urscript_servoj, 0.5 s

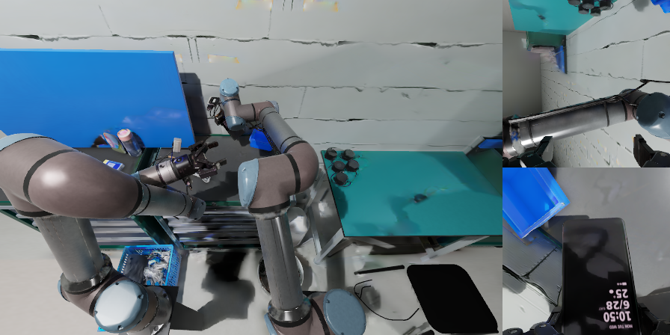R joints 107 -39 51 -130 -90 -26, 845 105 183, 46 14 -88, -64 74 -22, 78. L joints 68 -70 133 -251 -131 -5, 454 71 355, 44 -89 11, 90 45 0, 87. Camera -53 -34 904, 62 0 -78, 3 -100 2
servoj([1.8755, -0.6827, 0.8866, -2.2604, -1.5773, -0.4515]) # right
rq_move(28) # right
servoj([1.1849, -1.2146, 2.3227, -4.3862, -2.2859, -0.0794]) # left
rq_move(1) # left

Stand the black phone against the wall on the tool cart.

servoj([1.9569, -0.4996, 0.9220, -2.8586, -1.8137, 0.1009]) # right
rq_move(146) # right
rq_move(0) # left
